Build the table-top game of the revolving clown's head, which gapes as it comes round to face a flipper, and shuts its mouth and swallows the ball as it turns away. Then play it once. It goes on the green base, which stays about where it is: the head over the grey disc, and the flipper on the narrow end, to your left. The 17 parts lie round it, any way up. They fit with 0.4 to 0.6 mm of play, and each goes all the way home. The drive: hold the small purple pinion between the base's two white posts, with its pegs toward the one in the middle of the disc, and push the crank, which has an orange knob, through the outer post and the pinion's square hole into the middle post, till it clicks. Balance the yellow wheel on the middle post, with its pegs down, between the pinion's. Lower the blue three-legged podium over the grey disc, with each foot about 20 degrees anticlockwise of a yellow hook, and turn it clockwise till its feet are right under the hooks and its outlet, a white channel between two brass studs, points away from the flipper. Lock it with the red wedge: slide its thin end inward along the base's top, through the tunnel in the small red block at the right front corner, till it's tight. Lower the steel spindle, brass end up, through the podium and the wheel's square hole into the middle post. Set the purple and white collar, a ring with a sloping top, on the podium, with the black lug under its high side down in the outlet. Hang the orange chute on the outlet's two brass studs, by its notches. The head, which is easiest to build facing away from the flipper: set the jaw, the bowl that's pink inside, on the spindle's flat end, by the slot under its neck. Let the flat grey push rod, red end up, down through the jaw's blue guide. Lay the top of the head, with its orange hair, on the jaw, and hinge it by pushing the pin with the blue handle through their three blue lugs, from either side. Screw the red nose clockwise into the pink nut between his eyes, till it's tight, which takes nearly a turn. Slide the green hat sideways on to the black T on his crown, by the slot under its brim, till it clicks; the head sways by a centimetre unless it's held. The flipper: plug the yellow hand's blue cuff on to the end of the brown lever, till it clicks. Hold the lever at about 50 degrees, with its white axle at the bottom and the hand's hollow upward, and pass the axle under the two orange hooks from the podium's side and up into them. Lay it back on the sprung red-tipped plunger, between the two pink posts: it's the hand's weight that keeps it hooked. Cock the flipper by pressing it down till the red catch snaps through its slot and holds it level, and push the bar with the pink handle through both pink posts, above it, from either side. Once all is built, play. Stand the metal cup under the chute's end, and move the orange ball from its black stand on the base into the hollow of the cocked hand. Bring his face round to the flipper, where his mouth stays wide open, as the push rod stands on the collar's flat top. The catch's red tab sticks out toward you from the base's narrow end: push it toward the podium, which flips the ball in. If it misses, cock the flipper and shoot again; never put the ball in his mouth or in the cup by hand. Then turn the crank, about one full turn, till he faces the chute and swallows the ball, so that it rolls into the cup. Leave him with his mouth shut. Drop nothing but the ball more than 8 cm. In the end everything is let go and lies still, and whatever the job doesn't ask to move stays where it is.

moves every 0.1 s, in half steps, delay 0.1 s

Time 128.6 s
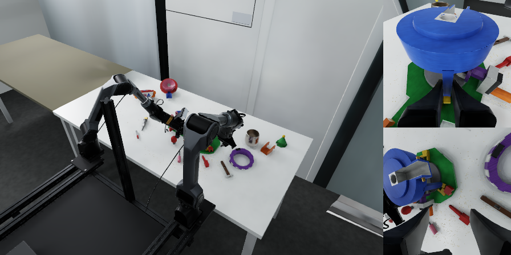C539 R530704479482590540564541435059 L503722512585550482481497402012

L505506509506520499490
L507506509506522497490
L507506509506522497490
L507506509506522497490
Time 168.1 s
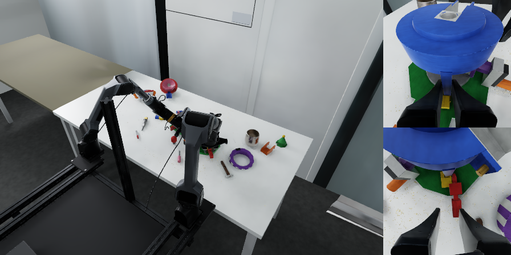C539 R521722480502597523600497507026 L504724513580554473465505406013

L525496493483474494490
L525496493482474496490
L525496493482474496490
L525498493482474496490
L525496493482474496490
L525496493482474496490
L525496493482474496490
L525496493482474496490
L525496495483472494490
L527496495483470494490
L527496497483468494490
L527496497482468496490
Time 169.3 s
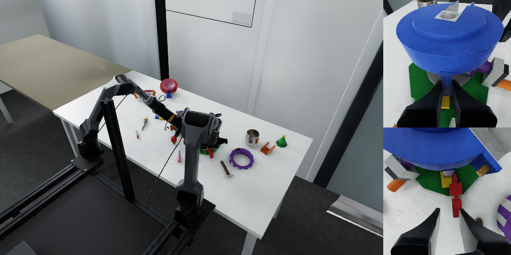C539 R521722480502597523600497507026 L504724513580554474466505406013

L526496501482466496490
L526498503482466496490
L526498505482464496490
L525498507482464496490
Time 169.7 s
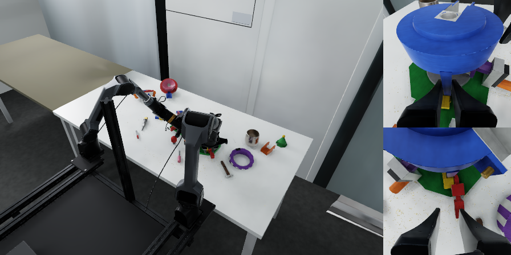C539 R521722480502597523600497507026 L505724513581554476468505405013

L523498507482464496490
L521498509482466496490
L521498510482468496490
L519498510482468496490
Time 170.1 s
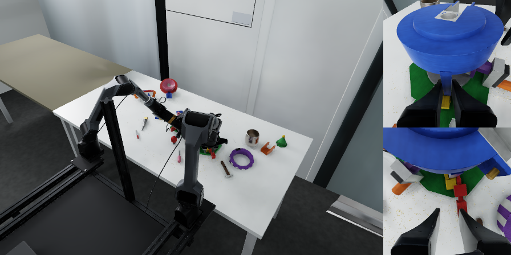C539 R521722480502597523600497507026 L505724512581553478470506405013

L519498510482468496490
L519498510482468496490
L519498510482468496490
L519498510482470496490
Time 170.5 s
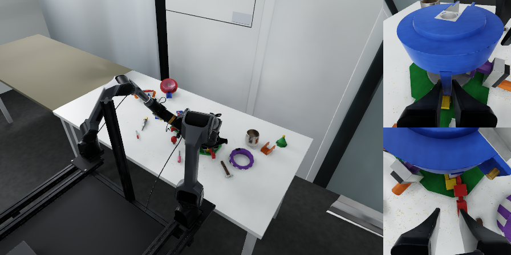C539 R521722480502597523600497507026 L505724512582553478470506405013

L519498510482470496490
L521498510482470496490
L519498510482470496490
L519498510482470496490
L519498510482470496490
L519498510482470496514
L521498510482470496511
L521496510480470496507
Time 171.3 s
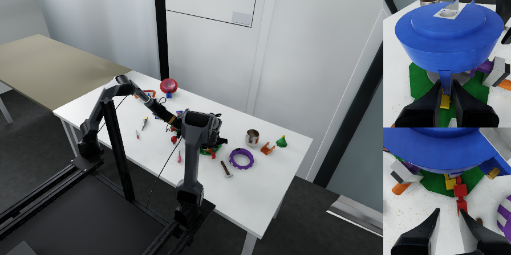C539 R521722480502597523600497507026 L504728511579557479470506405024

L526470521479468490500
L524470521477468489500
L524470521479470490500
L509464525481472490500
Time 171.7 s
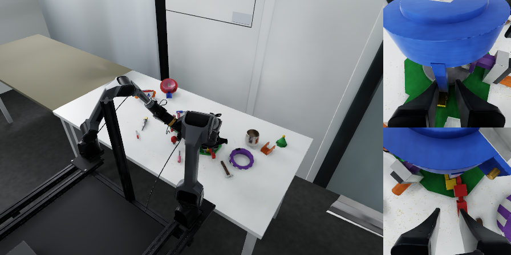C539 R521722480502597523600497507026 L505728511580557480473505404024

L499460528483474490500
L491458529485476490500
L495454530487478488500
L499454530489480489500
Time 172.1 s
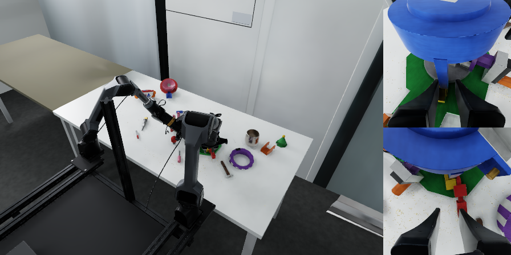C539 R521722480502597523600497507026 L502728512580557482476502403024

L501454528489482487500
L501452528489482487500
L504448537491480487500
L505446545492478485500
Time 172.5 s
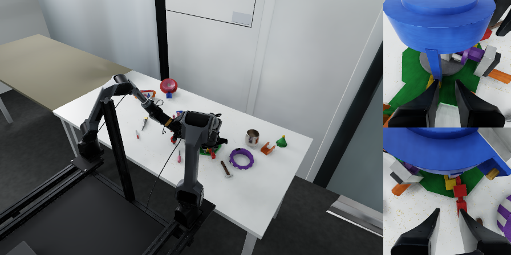C539 R521722480502597523600497507026 L499728509579558479474501403023

L509446547492478485500
L515446548492478485500
L519446546492478483500
L521446547492476483500
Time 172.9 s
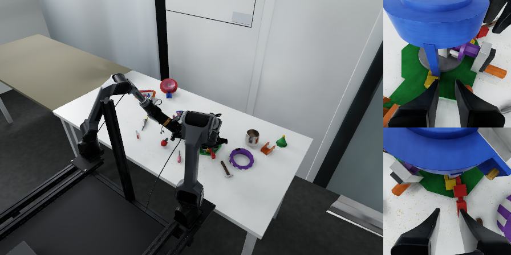C539 R521722480502597523600497507026 L497727509578558479474500404023

L523448547492476483500
L523448547492476483500
L521454541494478485500
L518462534493482489500
